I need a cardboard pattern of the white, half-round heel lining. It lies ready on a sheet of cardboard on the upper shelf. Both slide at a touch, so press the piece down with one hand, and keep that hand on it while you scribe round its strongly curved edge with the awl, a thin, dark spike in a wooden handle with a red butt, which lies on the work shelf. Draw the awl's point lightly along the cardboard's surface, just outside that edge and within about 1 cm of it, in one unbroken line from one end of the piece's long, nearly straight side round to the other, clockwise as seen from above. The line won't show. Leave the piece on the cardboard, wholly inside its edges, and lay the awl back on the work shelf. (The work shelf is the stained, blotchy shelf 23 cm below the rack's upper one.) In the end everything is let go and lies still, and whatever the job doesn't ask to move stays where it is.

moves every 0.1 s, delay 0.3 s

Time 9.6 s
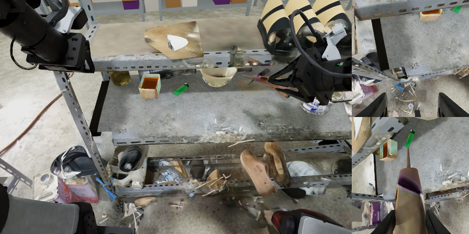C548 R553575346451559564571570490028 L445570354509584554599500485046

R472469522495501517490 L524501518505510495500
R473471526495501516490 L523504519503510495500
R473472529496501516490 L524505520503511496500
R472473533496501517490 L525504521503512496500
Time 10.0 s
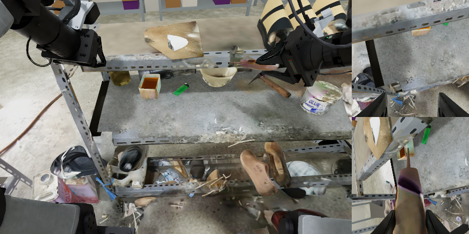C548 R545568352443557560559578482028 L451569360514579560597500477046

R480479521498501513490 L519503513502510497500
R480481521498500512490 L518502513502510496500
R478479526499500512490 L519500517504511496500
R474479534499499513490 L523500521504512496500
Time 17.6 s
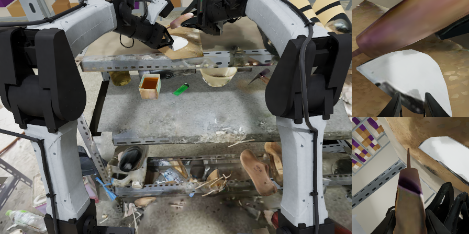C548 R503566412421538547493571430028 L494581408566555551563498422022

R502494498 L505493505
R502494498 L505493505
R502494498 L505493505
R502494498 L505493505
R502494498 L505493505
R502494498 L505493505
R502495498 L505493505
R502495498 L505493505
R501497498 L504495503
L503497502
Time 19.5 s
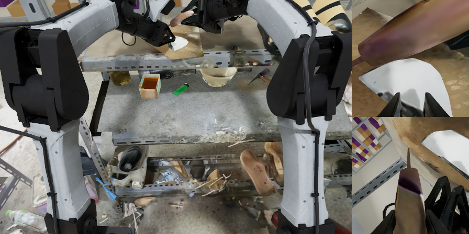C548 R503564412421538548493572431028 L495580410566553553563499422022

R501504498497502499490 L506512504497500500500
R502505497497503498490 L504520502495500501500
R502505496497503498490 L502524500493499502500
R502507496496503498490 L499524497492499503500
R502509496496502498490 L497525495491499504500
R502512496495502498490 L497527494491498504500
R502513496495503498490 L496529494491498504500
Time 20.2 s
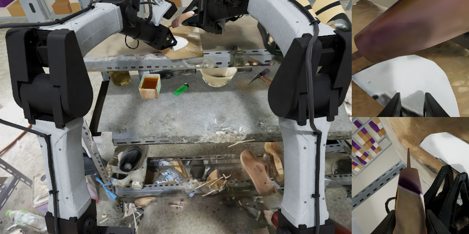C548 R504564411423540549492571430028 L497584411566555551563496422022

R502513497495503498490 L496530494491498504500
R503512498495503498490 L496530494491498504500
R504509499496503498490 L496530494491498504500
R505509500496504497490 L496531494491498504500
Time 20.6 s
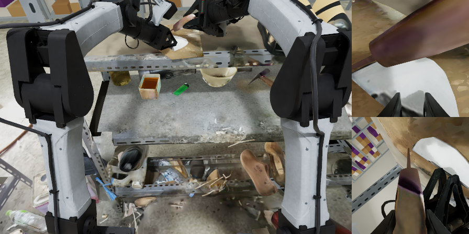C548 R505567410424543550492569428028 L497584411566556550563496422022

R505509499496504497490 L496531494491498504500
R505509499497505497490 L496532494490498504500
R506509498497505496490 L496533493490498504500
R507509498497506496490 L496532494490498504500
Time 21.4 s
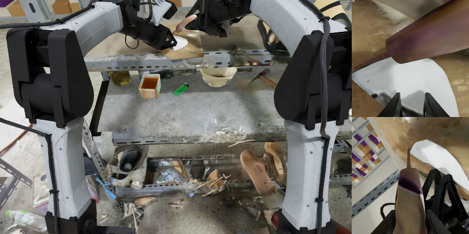C548 R507566408429546553492569428028 L496584411566556550563496422022

R509509495496506496490 L495535494490498505500
R509509494496506496490 L495535493490498505500
R508510494496506496490 L495536493489498505500
R508510494496506496490 L495536493489498505500
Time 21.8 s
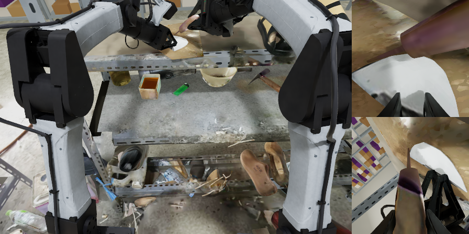C548 R509566406433549556491569428028 L496584411566556550563496422022

R508510494496506496490 L495537493489498505500
R508510494496505496490 L495537493489498505500
R508510493496505496490 L495538493489498505500
R507511493496505496490 L495538493489498505500
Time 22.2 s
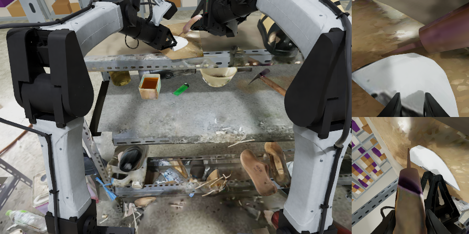C548 R511565404437551559490569429028 L496584411566556550563495422022

R507511492496505496490 L495539493488498505500
R507511492496505497490 L495540492488498505500
R507511492496504497490 L495540492488498505500
R507511493496504497490 L495541492488498505500
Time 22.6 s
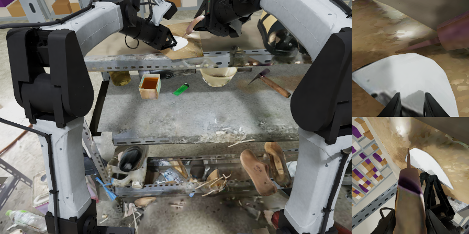C548 R513565401442554561490569429028 L496584411566556550563495422022

R506511492496504497490 L495541492488498505500
R506511491496504497490 L495542492488498505500
R505511490495503497490 L494542492487498506500
R503511489495503498490 L494543492487498506500
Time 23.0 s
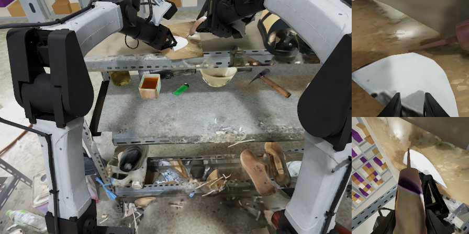C548 R514564399444555562490570429028 L496584411566557550563495422022

R503511489496502498490 L494542492488498505500
R503512489495502498490 L495541493488498505500
R502511490495502499490 L495541493488498505500
R502512489495501499490 L495540493489498505500
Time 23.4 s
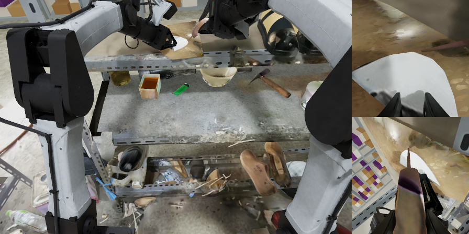C548 R516564395447557563490569429028 L496584411566557549563495422022

R500511488495501499490 L495540493489498505500
R499511488495500499490 L495540493489498505500
R497511489496500499490 L495539493489498505500
R497512489496500500490 L495538494489498505500
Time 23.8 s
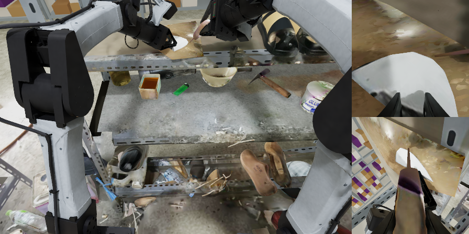C548 R516564391448558562490569428028 L496584411566557549563495422022

R496511489496499500490 L495538494490498505500
R495511490496499500490 L496537494490498505500
R494511491496499500490 L496537494490498505500
R493511491496499500490 L495536494490498504500
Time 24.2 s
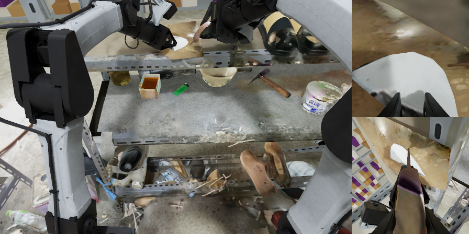C548 R516564387448559562491568427028 L496584411566557549563495422022

R492511491496498500490 L496536494490498504500
R492511492496498500490 L496536494490498504500
R492510492496498500490 L496536494490498504500
R492510492496499499490 L496535494490498504500
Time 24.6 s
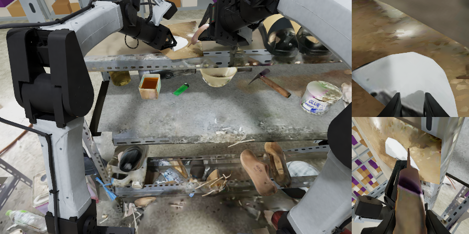C548 R514564384447559561492568427028 L496584411566557549563495422022

R492510492496499499490 L496534494490498504500
R492510492496499499490 L496534494491498504500
R493510493496499499490 L496533494491498504500
R493511493496499499490 L496533494491498504500
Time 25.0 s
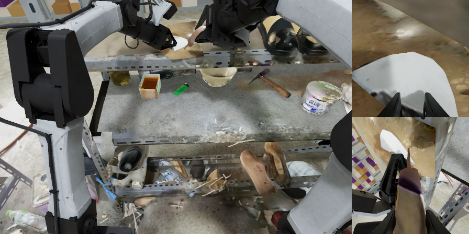C548 R512563381445559559495568427028 L496584411566557549563495422022

R493511494496499499490 L496532495491498504500
R493511494496499499490 L497532495491498504500
R494510494496499499490 L497531495492498504500
R494510494496499499490 L497530495492498504500
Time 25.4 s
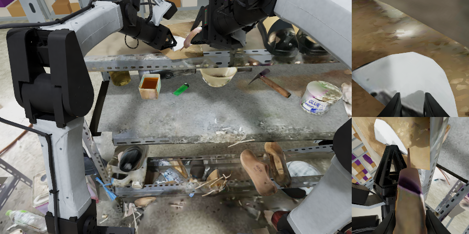C548 R509563379444559557497568427028 L496584411566557549563495422022

R494510495496499499490 L497530495492498504500
R495511495497499499490 L497529495492498504500
R495511496497500499490 L497529496492498503500
R496510497497500499490 L497528496493499503500
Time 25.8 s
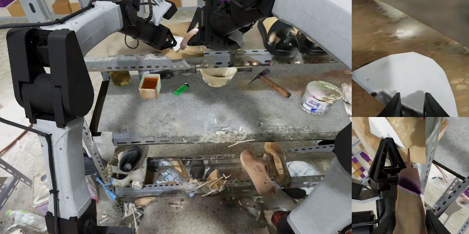C548 R506563376442560556499567426028 L496584411566557549563495422022

R498504493498500499490 L497528496493499503500
R503498489500501500490 L497527496493499503500
R506492485501501501490 L498521497495499503500
R506490484502501501490 L499515498497499502500
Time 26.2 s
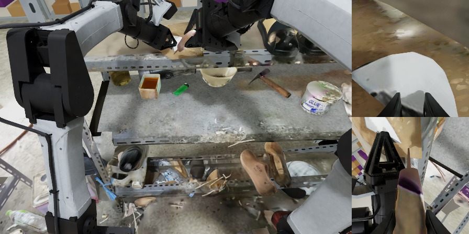C548 R505563375442560555500567426028 L496584411566557549563495422022

R504496489 L500509500499500501500
R502504494 L500504500501500500500
R501510498497501499490 L501501500502500500500
R501512500496501499490 L501500499501500500500
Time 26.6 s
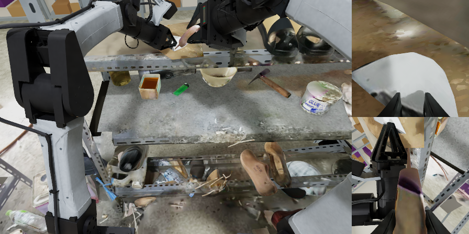C548 R506557369441556558499571430028 L496584411566557550563495422022

R500511500497501499490 L501502497
R500509501497501499490 L501500498501500500500
R500510501497501499490 L501497500503500500500
R500510502497501499490 L501496501503500499500
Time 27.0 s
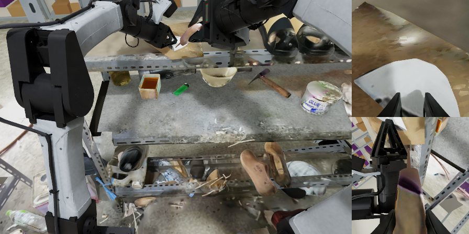C548 R507556368440555558499572431028 L497583412566555551563497422022

R500510501497501500490 L501497500502500500500
R500510501497501500490 L501498499501500500500
R500510502497501499490 L500499498
R499509503497501500490 L501499498
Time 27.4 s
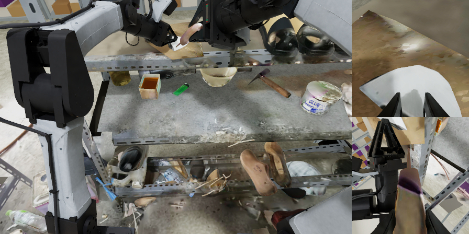C548 R507556367441555558499572431028 L497581413566552554563500422022

R499509504497501500490 L501500498
R499509504497501500490 L500500498
R499509503497501500490 L500500498
R499509503497501500490 L501500497
R499509503497501500490 L500500497
R499509504497501500490 L500500498
R499509503497501500490 L500500497
R499509503497501499490 L500500497
R499509503 L500500498
R499508504 L500500497
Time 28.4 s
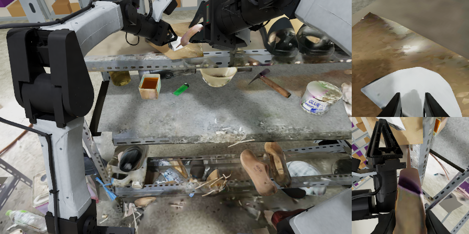C548 R507556367441555558498572430028 L497580414567552554563500422022

R499508504 L500500498
R499508504 L500500497
R504505514499502500490 L500500498
R508501524500503501490 L501500497
R511497537502504503490 L500500497
R513491547504504504490 L500500498
R513487548505503505490 L500500498
R508489534504501504490 L500500498
R505491534503499505490 L501500497
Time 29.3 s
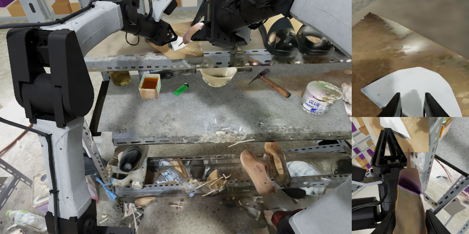C548 R509557373443555561496572431028 L497580414567552554563500422022

R503491538504497506490 L500500497
R503492547505497507490 L500500498
R502498535502497505490 L500500498
R498501534502493506490 L500500498
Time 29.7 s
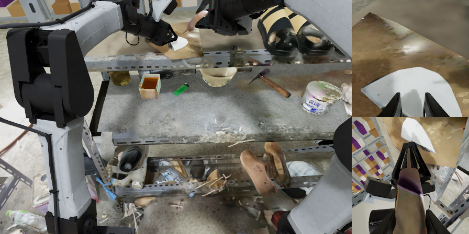C548 R512554385443550565491575434028 L497580414567552554563500422022

R496499538504491508490 L500500498
R495501545505489510490 L500500498
R496507532502490507490 L500500498
R494510530502488508490 L500500498
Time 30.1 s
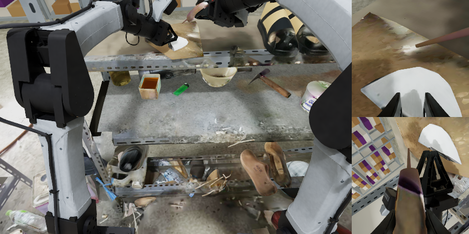C548 R513553397438544565488577437028 L497580414567552554563500422022

R492507533504485510490 L500500498
R492506534505484510490 L500501498
R494514529502485509490 L500500498
R494514524502485508490 L499500498
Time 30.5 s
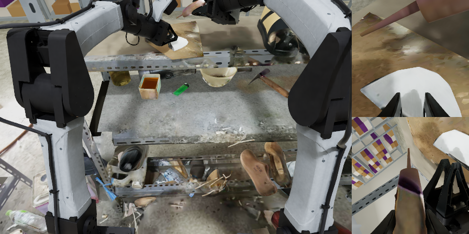C548 R511555408430537561488578439028 L497580414567552554563500422022

R495508513501489506490 L499500498
R496506503499493504490
R495508495495496502490 L499500498
R494510493494497500490
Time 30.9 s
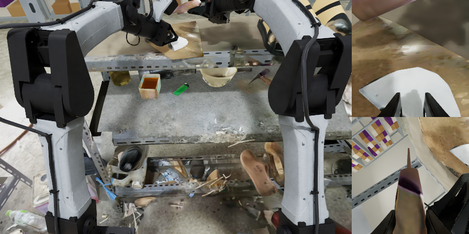C548 R508558418420529553489579440028 L497581414567552554563500422022

R496510494494498500490 L499499498
R496508494495498500490 L499499498
R494508493495498500490 L499499499
R494508492495499499490 L499499499
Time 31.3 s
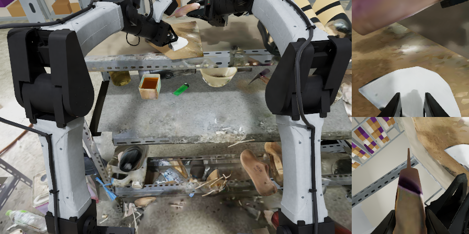C548 R508560417418530550490577437028 L497581413567552554563500422022

R495507493496499500490 L499499499
R496504492497499499490 L499499499
R497500491497500499490 L499499499
R497496492 L499499499
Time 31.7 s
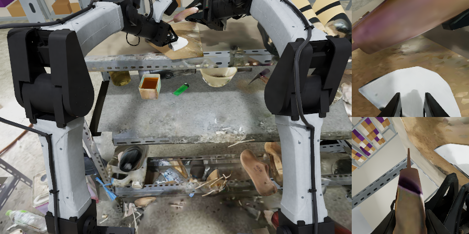C548 R506564416418533547491573433028 L497581413567552554563500422022

R497495492 L499499499
R498496493 L499498499
R499496495 L499497499
R500494496 L499497499
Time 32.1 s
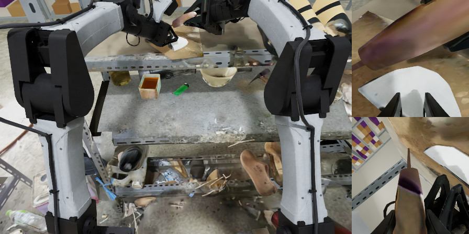C548 R505566415419536546492571430028 L497581413567552554563500422022

R500493497 L499498499
R500492497 L499497499
R500492497 L499497499
R500492497 L499496499
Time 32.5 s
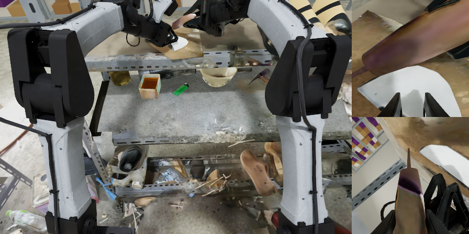C548 R505567414419537546492570429028 L497581413567552553563500422022

R500492497 L499496499
R500492497 L499496499
R500492497 L499495499
R500493497 L499495499
R500494497 L499494500
R500495498 L499495500
R500495498 L499494500
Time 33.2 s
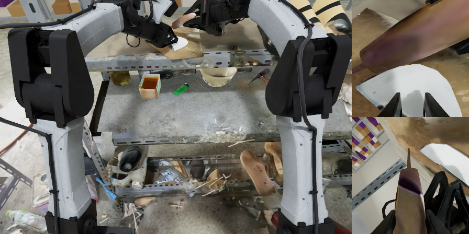C548 R505566414419536546492570430028 L497582413567552553563499422022

R500495498 L499494500
R500495498 L499494500
R500495498 L499494500
R500495498 L499494500
R499495498 L499494500
R500495498 L499494500
R500495498 L499495500
R500495498 L500495500
R500495498 L500497500
R500495498 L500498500
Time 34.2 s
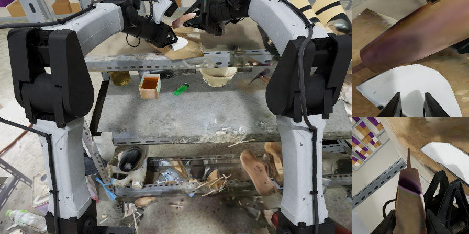C548 R505566414419536546492571430028 L497582413567552553563500422022

R500495498
R500496499
R499498499
hold
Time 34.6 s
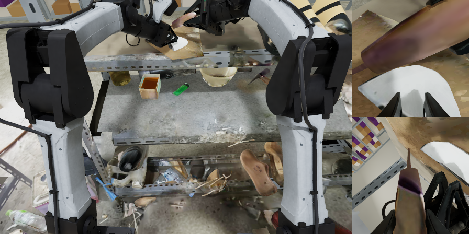C548 R505566413419536546492571430028 L497581413567552554563500422022

hold
R500501499499500500490 L499504496498500500500
R500502498498500499490 L498508492495500501500
R500503496498501499490 L497517492492500502500
R501503496498502498490 L497526493490500503500
R501503495498502498490 L497530496490499503500
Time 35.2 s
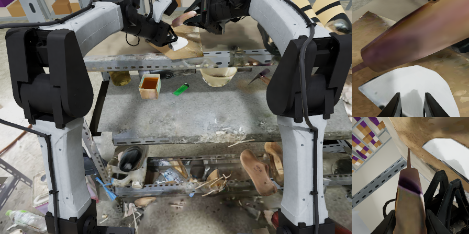C548 R505565413419536546492571430028 L497581413566552554563500422022

R502505496497502498490 L497532497491499503500
R502509496496502498490 L497533498491499503500
R502513497495503497490 L497534497490499503500
R503514498495503497490 L498531498491499503500
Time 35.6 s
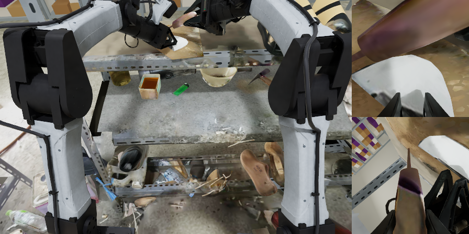C548 R505565411420537546492570429028 L496583410565556551563496423022

R503513499495503497490 L498531498491499503500
R505510500496504497490 L498531498491499503500
R506507501498504497490 L498532498491499503500
R506507499498504496490 L498532499491499503500
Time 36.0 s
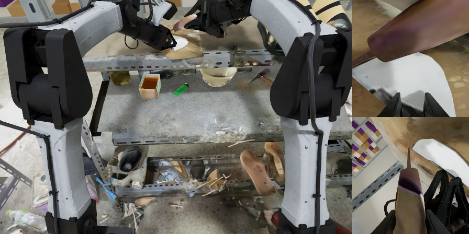C548 R506567410421540547492568427028 L496584410565557550564496423022

R505507499497505496490 L497533498491499503500
R506507498497505496490 L497533498491499503500
R506507498497505496490 L497534498491499503500
R507508497497505496490 L497535498490499503500
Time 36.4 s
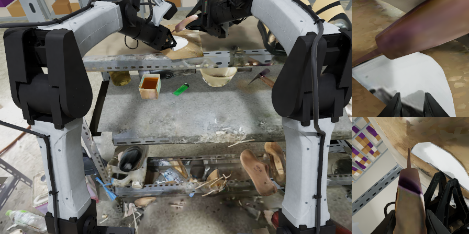C548 R507567410424542549491568427028 L496584410565557550564496423022

R507508497497505496490 L497535497490499503500
R508507496497506495490 L497536497490499503500
R508507495497506495490 L497536498490499503500
R508508495497506495490 L497537497489499503500
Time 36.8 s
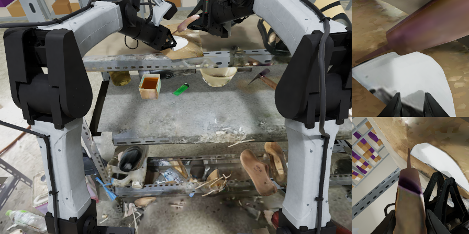C548 R508566409427545551490568427028 L496584410565557550564496423022

R508508495497506495490 L497537497489499504500
R508509495497506495490 L497537497490499503500
R508509495497506495490 L497537498490499503500
R509509495497505495490 L497538497489499504500
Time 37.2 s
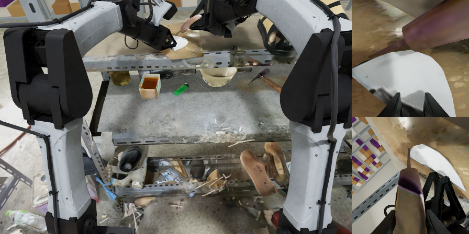C548 R510566407431548554490568427028 L496584410565557550564496423022

R509509495497505496490 L496539497489499504500
R508509494497505496490 L497539497489499504500
R508510494497505495490 L497539497489499504500
R507510494497505495490 L496540497489499504500
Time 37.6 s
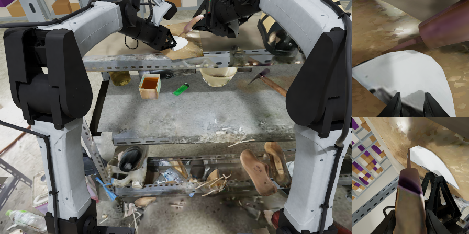C548 R512565404435550557489568428028 L496584410565557550564496423022

R507510494496505496490 L496540497488499504500
R508510493496504496490 L496541497488499504500
R508510493496504496490 L496541497488499504500
R507511493496504496490 L496542497488498504500
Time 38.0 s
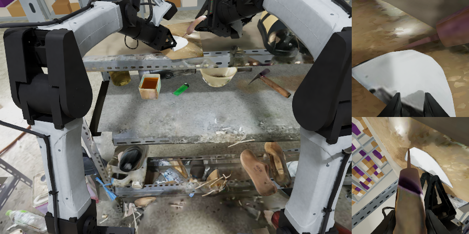C548 R514565401439552559489568428028 L496584410565558550563496423022

R506511493496504496490 L496542497488498504500
R505511492496503496490 L496543497488498504500
R504511490496502497490 L496543496487499504500
R504512490496502497490 L497543496488499504500
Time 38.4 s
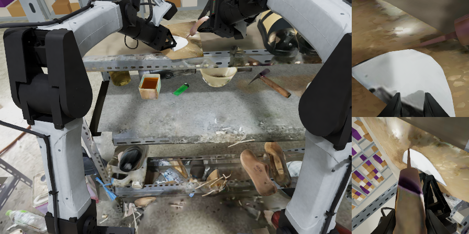C548 R515564399442554560488568428028 L496584410565558550563496423022

R504512490496502497490 L497542497488499503500
R503512491496502497490 L497542497488499503500
R503512490496501498490 L497541497488499503500
R501512490495501498490 L497541498489499504500
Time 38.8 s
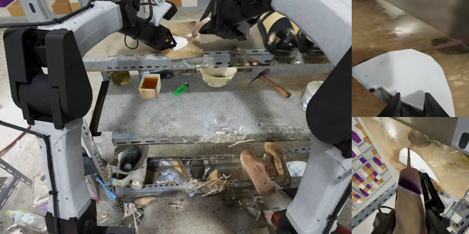C548 R516564395443556561488568427028 L496584410565558550563496423022

R499512490495500498490 L497540498489499503500
R498512490496500498490 L497539498489499503500
R498512490496499499490 L497539498489499503500
R497512490496499499490 L497538498490499503500
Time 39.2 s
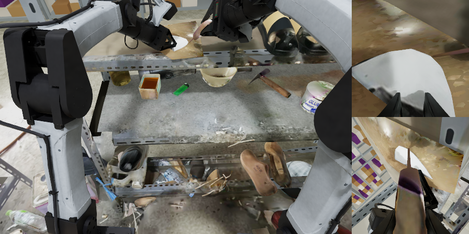C548 R516564391444557561489567427028 L496584410565558550563496423022

R496512491496499499490 L497538498490499503500
R494512491496499499490 L497538498489499503500
R493512492496498498490 L497538498489499503500
R493512493496498498490 L497536498490499503500
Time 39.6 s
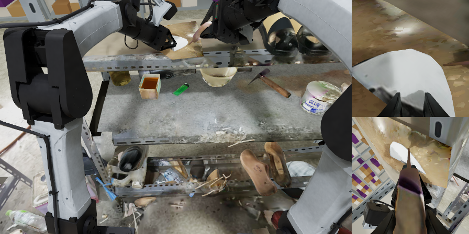C548 R516564387444557560490567426028 L496584410565558550563496423022

R494512493496499499490 L497535499491499503500
R494512493496498498490 L497535499491499503500
R493512493496498498490 L497535498490499503500
R492512494496498498490 L497535498490499503500
